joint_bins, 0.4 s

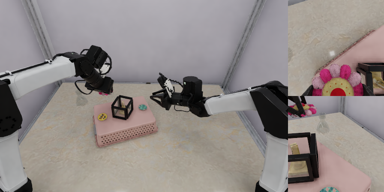R joints 33 109 64 31 -31 -9, 407 -42 175, 43 88 -22, 90 -43 1, 25. L joints -29 107 100 -50 -8 -10, 428 187 193, 53 -14 -84, -28 -96 -2, 62. Camera -170 11 650, 77 -1 -64, 0 -100 2

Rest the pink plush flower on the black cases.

128 128 128 128 128 128 70 109 128 126 132 131 131 127
